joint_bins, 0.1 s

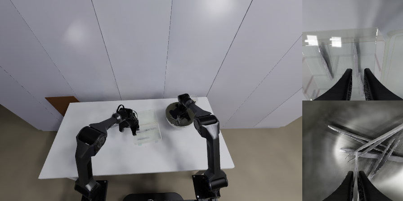R joints 10 130 -101 -7 66 -102, 437 -248 35, -5 -11 -99, 91 42 -9, 6. L joints -27 116 -78 -13 48 -115, 351 85 64, 3 -24 -97, 100 9 1, 13. Camera -85 -7 913, 62 -1 -78, -4 -100 -1

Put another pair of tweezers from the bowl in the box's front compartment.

128 124 130 129 127 142 0 130 127 128 129 128 136 31
